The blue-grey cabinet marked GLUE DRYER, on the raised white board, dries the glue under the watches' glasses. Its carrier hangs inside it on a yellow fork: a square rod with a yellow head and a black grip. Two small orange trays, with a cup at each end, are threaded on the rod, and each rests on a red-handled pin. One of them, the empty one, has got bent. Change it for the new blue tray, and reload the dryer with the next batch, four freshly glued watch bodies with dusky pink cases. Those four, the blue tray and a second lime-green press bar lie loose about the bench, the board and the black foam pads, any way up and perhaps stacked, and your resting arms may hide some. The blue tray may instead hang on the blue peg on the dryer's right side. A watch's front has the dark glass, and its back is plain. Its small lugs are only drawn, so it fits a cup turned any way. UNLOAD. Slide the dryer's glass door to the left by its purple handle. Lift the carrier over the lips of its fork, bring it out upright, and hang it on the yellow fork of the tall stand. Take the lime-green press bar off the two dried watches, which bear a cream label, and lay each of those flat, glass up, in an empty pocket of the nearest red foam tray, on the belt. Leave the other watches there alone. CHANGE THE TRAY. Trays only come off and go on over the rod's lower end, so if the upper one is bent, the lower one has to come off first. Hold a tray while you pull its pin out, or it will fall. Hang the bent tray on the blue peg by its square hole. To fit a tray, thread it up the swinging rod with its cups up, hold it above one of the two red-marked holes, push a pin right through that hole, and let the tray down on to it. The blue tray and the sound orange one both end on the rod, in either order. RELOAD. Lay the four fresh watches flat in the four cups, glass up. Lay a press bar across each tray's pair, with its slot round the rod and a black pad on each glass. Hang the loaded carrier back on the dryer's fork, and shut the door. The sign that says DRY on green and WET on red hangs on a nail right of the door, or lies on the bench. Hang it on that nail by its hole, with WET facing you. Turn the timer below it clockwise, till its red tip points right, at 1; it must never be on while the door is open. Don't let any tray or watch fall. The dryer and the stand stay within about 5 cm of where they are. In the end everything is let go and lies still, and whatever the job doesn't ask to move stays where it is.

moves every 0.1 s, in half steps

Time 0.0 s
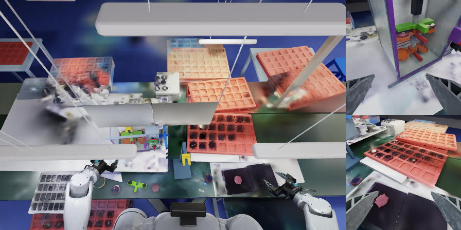C560 R640771310460557572587499549082e628697209 L419773340531557576592502460083e415732214

L544496504506486498460
L588492510514472497460
L620490507518472493468
L620488507518472493488
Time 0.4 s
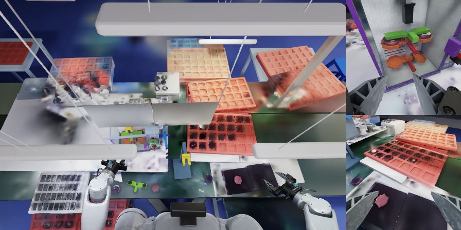C560 R640771310460557572587499549082e628697209 L435772342515550585598505480039e426740209

L620488509518470493500
L620486509518470491500
L616486509516474491500
L612488509514476491500
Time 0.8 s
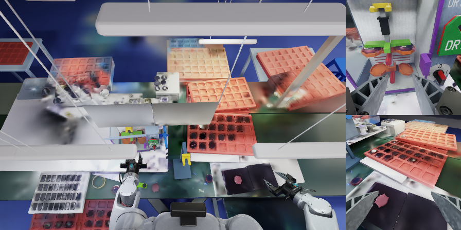C560 R640771310460557572587499549082e628697209 L456770344496539592600504503037e442751207

L586492508512482491500
L562494505508490492500
L526500501502494496500
L510500500
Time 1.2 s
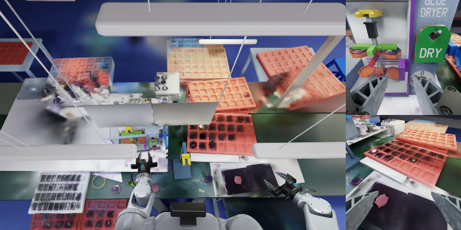C560 R640771310460557572587499549082e628697209 L466769344490534594599500510037e451756209

hold
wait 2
L501508518
L500514534
L498514536
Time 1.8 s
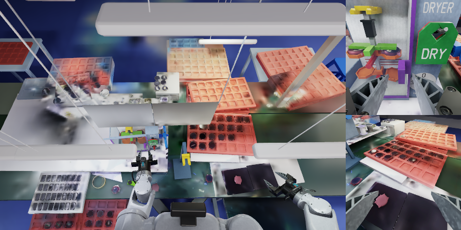C560 R640771310460557572587499549082e628697209 L466770348490534593599500511037e452758212

L499512530
L499510524
L499508520
L499504514
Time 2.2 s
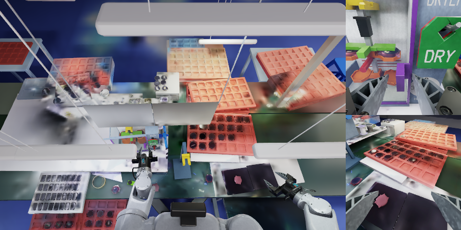C560 R640771310460557572587499549082e628697209 L465772353490534593599500511037e452760217

L500502508
L500502504500502500463
L500502502500502500463
L496502500500500500479
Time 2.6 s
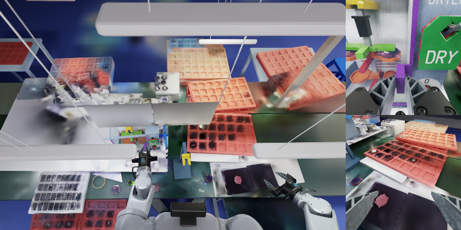C560 R640771310460557572587499549082e628697209 L465772354490534593599500510012e452760218

L500502500500500500489
L462500496500500500489
L424502493500500500489
L400502489
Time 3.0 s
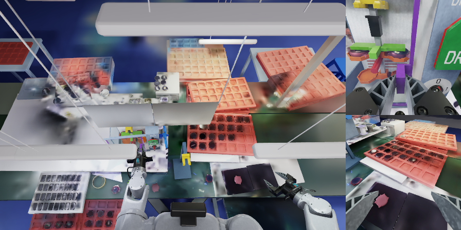C560 R640771310460557572587499549082e628697209 L457772353492534594600498509012e449758216

L400502489
L404502490
L408502490
L416502492
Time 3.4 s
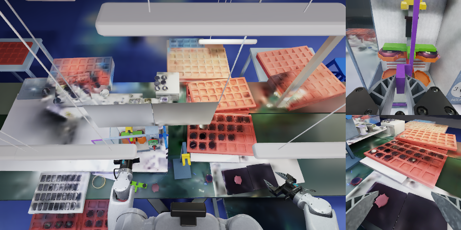C560 R640771310460557572587499549082e628697209 L441772351492534594600498509012e443755213

L422502492
L432502493
L438502493
L448502496
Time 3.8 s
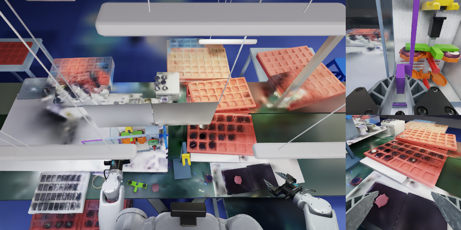C560 R640771310460557572587499549082e628697209 L428772350491534594600499510012e439752211

L454502496
L464502496
L470502497
L480502497
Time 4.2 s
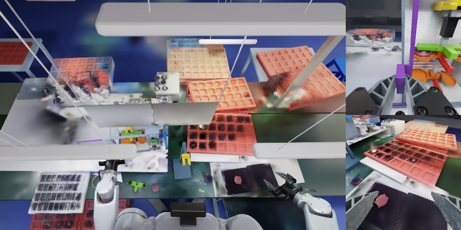C560 R640771310460557572587499549082e628697209 L421772349491534594599499510012e437751211

L486502499
L492502500
L494502500
L496502500500500500525
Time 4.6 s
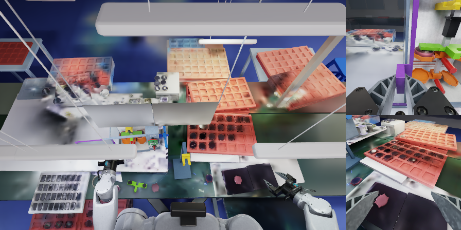C560 R640771310460557572587499549082e628697209 L420772349491534594599499510015e437751211

L496502500500500500525
L498502500500500502518
hold
hold
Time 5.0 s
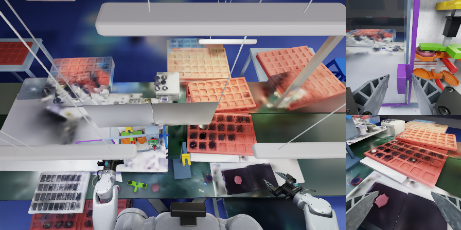C560 R640771310460557572587499549082e628697209 L419772349491534594599500510035e437750210

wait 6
L503492476
L504482452
L510474450504500498511
L514472459506500500511
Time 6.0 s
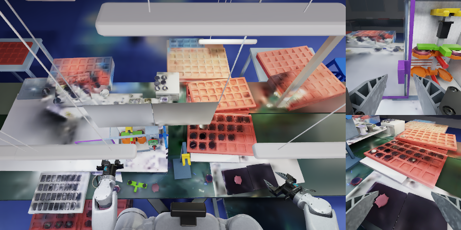C560 R640771310460557572587499549082e628697209 L420770342490533594599500510040e439747205

L529466473514500501506
L541460486520500501500
L552468506522500501500
L555474526522500501500
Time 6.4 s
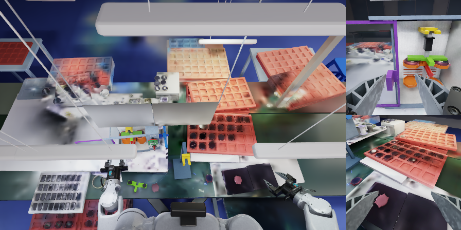C560 R640771310460557572587499549082e628697209 L429762340490519598599501510046e446747200

L564478551524500499500
L563480567526500499500
L560482585526502499500
L554482597528502501500
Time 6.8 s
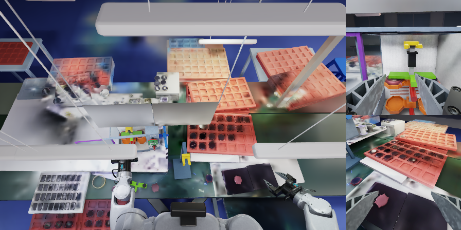C560 R640771310460557572587499549082e628697209 L439759352490503599599501510046e449755209

L537486578522502501500
L520492553514500499500
L507494526506498498500
L504498510
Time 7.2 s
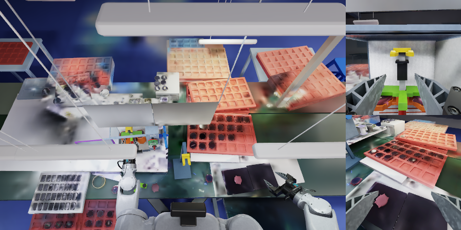C560 R640771310460557572587499549082e628697209 L444757364490492599599500510046e450762221

hold
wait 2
L499496520
L500496540
L500494544
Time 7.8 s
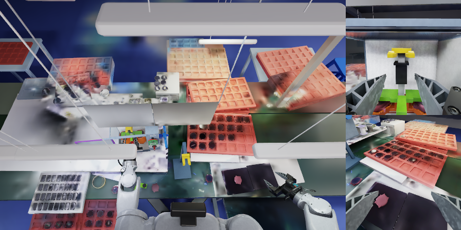C560 R640771310460557572587499549082e628697209 L444757369490492599599499510046e450763226

L498494540
L497494530
L497494524
L499498516
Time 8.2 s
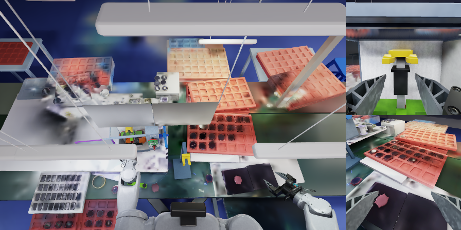C560 R640771310460557572587499549082e628697209 L444756374489492599599500511046e450765231

L500498510
L500500506502502500460
L500498502502502500460
L500500500500500502469
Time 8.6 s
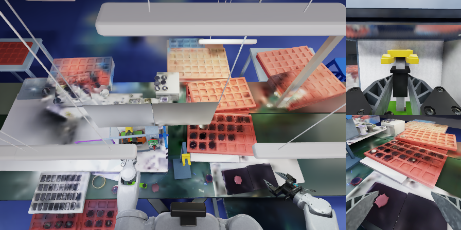C560 R640771310460557572587499549082e628697209 L444756375490491599599500510020e450765233

L500498500500500502481
L500498500500500500481
L500500500500500500481
hold
R450480504500488500468 L500490500
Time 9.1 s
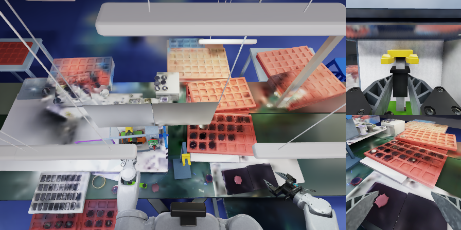C560 R639770310459557571586499551076e627696208 L444756375490491599599500510020e450765233

R400460507498478500468 L500482500
R375450508500474500482 L500484500
R378450504500474500500 L498484500
R378452504498474500500 L501486486
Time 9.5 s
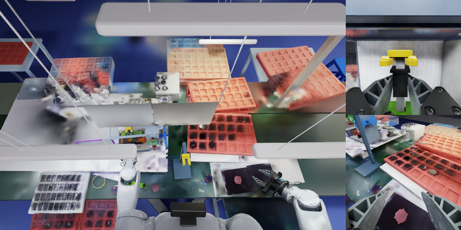C560 R615761312447558562576500565051e625694206 L444756375490493599600500510020e449765232

R378452506498472498500 L501486470
R378452506500474500500 L502490462
R376452506500474500500 L504492462
R373454508500474500500 L504492450
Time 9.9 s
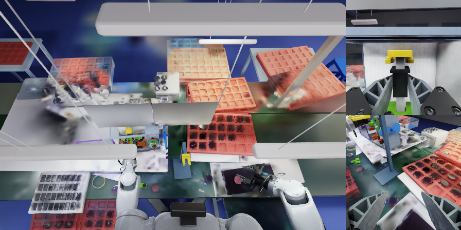C560 R590751313437559551563501578051e626693207 L445755367490492599600500510020e450762224

R373452508502474500500 L505492440
R371452508502474502500 L503492428
R371452508500472502500 L506492420
R371452508500472500500 L508494422
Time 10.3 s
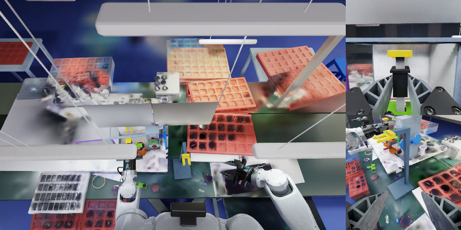C560 R565742315429559539549502587051e631695217 L446755353490492599599500510020e452756211

R371450508502472500500 L509494428
R368454506504472500500 L531492441502504500490
R368456508504474500500 L552494450500506500490
R366458506502474500500 L570494451502510498490
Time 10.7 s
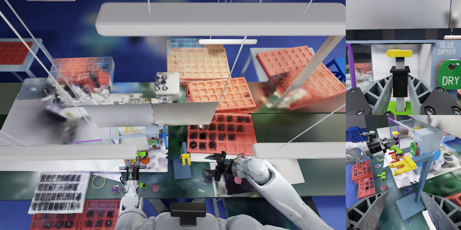C560 R539733318423558527535502594051e636697240 L454755341493492599600501507020e455748199

R366460506502474500500 L576492449502510498490
R366476506502474500500 L582496448500510498490
R364492508504474500500 L585494446502510498490
R364512508502476500500 L566496457502506498490
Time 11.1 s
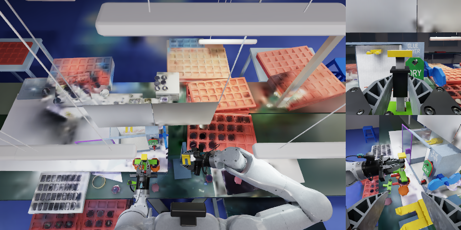C560 R516729321420558518522500598051e634697267 L469755332501492600600501500020e458741191

R366528506500476500500 L547496468500504498490
R368540506498476500500 L525490483
R371544508498476500500 L506490494
R402538506498482500500 L498488500
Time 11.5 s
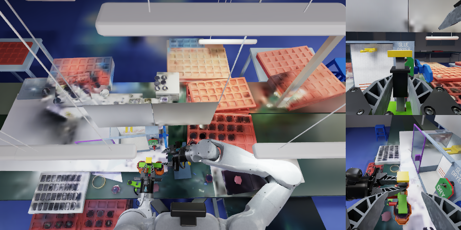C560 R489737324418558505506500600051e616699295 L475756328503493600600501497020e460738189

R432530501500488500500 L498488502
R466516500500494500500 L498490502
R488506497 L498490502
L498492502
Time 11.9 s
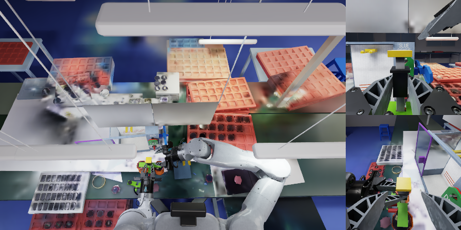C560 R482739324418558502502500600051e610701301 L475755328502492600600501498020e460738189

L500494500
L500496500
hold
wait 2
R480512497
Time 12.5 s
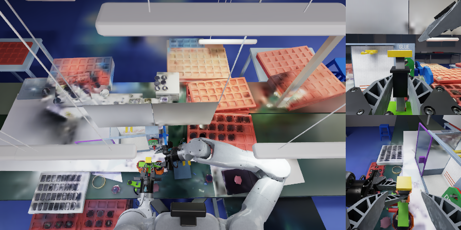C560 R482740325418558502502500600051e609701302 L475755328502492600600500498020e460738189

R460522496498502502500
R456526492
R462524494
R470520497
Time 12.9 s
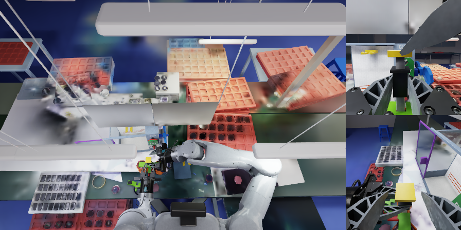C560 R475744324418557502503501600051e604704305 L475755328502492600600500498020e460738189

R476516499
R484510499
R490506500
R496502502500500500460
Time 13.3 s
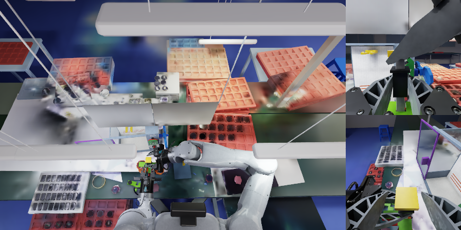C560 R471746324418557502503501600044e601705307 L475755328502492600600500498020e460738189

R498502502500500500460
R500500500500500500464
R500500498500500500472
R500500498500500500472
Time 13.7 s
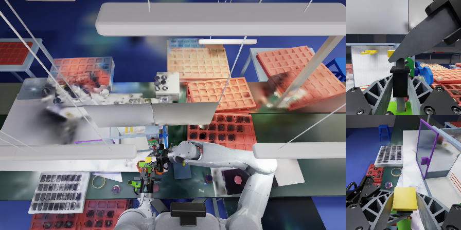C560 R471746324418557502503501600030e601705307 L475755328502492600600500498020e460738189

R500500498500500500472
L500500500500500500525
L500500500500500500525
L500504500500500500519
R498494502 L500508500
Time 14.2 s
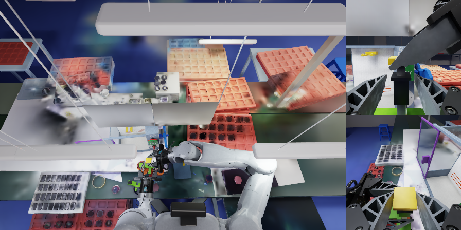C560 R471747324418557502503502600030e601705307 L475753328502490600600500498043e458737189

R498494502 L502508498496526502500
R498494502 L506508498494552504500
R498496502 L502502498498562510500
L502502498498562510500
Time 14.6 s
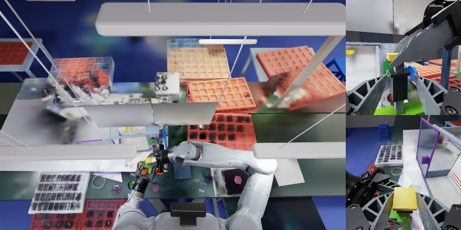C560 R471747324418557502503501600030e601705307 L477754327537494593593499463043e439735194

L498506498498560510500
L498504498498560510500
L498504500498560510500
L498504502498560510500
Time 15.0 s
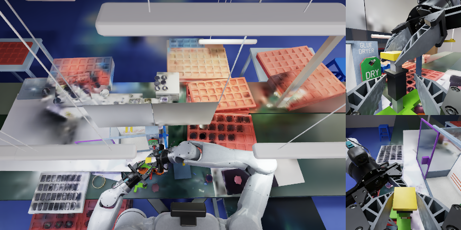C560 R471747324418557502503501600030e601705307 L478755325571497571571501429043e419731207

L496506504498560508500
L496504504498560508500
L496504504498558508500
L496504504498558508500
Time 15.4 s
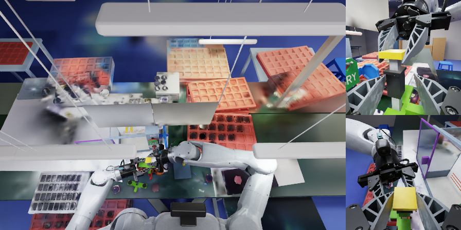C560 R471747324418557502503501600030e600705307 L479755324595501532532500405043e405728231

L496504506498558508500
L496498510500554506500
L497492516502528502460
L499492516504504500460
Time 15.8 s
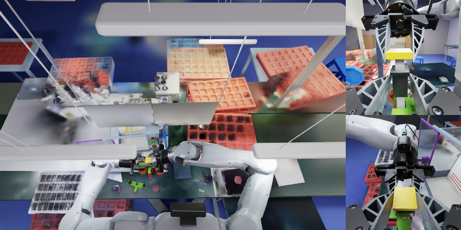C560 R471747324418557502503501600030e600705307 L478756324600505498498499400024e406732251

L498500502500500500472e492482508
L498502500500500500481e492482506
L498504500500500502481
L498502502500500500481
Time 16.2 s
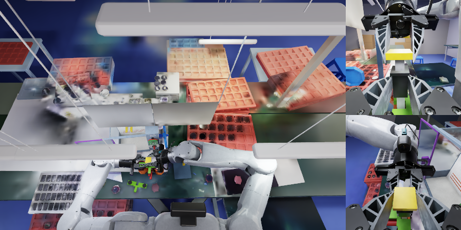C560 R471747324418557502503501600030e600705307 L478756324600505497497500400020e405731252

hold
hold
hold
hold
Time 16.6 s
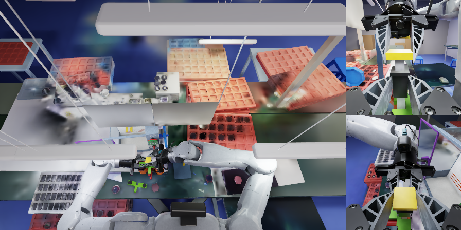C560 R471747324418557502503501600030e600705307 L478756324600505497497500400020e405731252

hold
hold
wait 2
R500500500500500500522
R502500500500500500522
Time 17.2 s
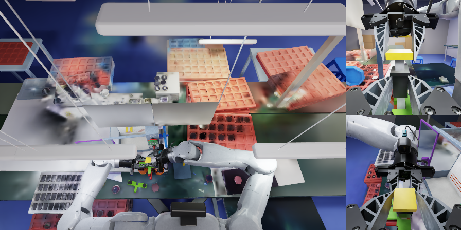C560 R471746324418557502503501600040e602705306 L478756324600505497497499400020e405731252

R532480497500500500517
R564466497 L502494500e490480506
R594452498500510500500 L502494500e490476508
R611450491500516502500
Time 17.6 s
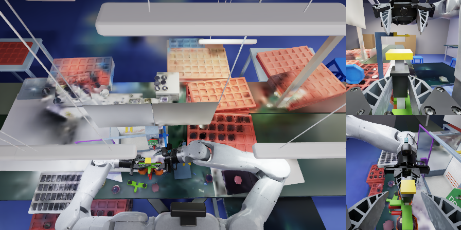C560 R484738321417555503505502600050e612701298 L478757324600506497497499400020e404729253

R623458488502518504500 L502496500
R627466490502520502500
R629474490500522502500
R630476492500522504500 Le492480506
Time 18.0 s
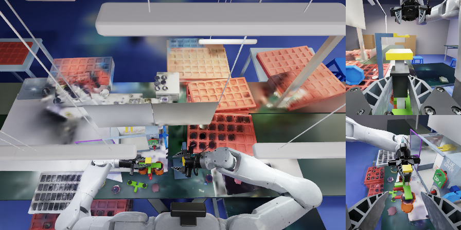C560 R508730317416553513516502599050e631698274 L478756324600505498498499400020e404727253

R624488498502520504500 L533492481e484466493
R616498503502520502500 L566486459500498502490
R602518501500518502500 L583486442500498500490
R592534500500518502500 L583488442
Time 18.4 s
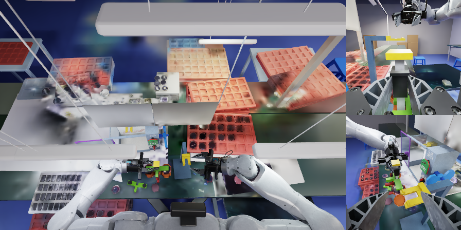C560 R529730316416550523526500596050e637697247 L491753317600506501501501400020e401721250

R581562490498518504500 L580486448498498498490
R575580481498516504500 L580484452
R575596471496518504500 L576486459498498498490e505514488
R581600472496520504500 L573484471
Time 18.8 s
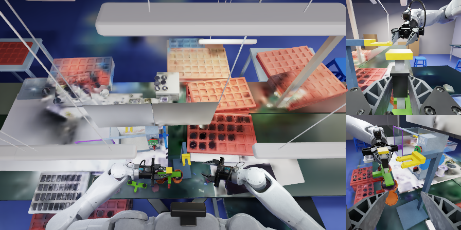C560 R543744313417546533536498593050e635695228 L507751310600506503503500400020e401721248

R585606470494520504500 L569482487500496496490
R585608470496520504500 L564480495500496496490
R584608468498520504500 L556482503500496496490
R582606466496518504500 L552484506
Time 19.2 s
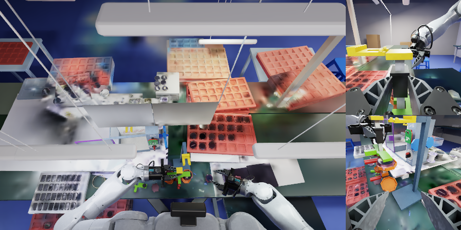C560 R559764308420542543547498588050e633692221 L519749310600506506506500400020e404729249

R563584473496514502500 L544486510500498496490
R543562480496510500500 L538484510
R519532487 L530490507502498496490
R506516490 L524490507
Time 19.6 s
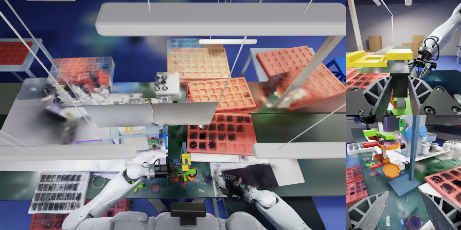C560 R567773305423542548552499585050e633692221 L526747313600505508508501400020e408736251

R500506494 L516494503
R500506494 L510494502
R500506494 L506500500
R500506496
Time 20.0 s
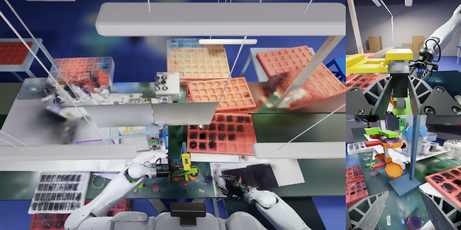C560 R567773305422542547552500585050e633692221 L527746313600505508508501400020e409737252

R502504498
hold
hold
hold
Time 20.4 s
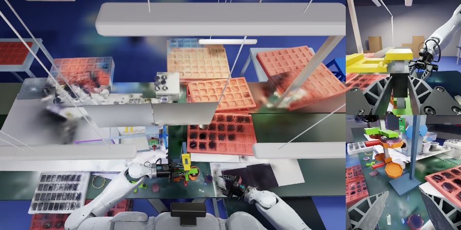C560 R567774305423542547552500585050e633692221 L527747313600504508508501400020e409737252

hold
hold
hold
L500498510
L501498518
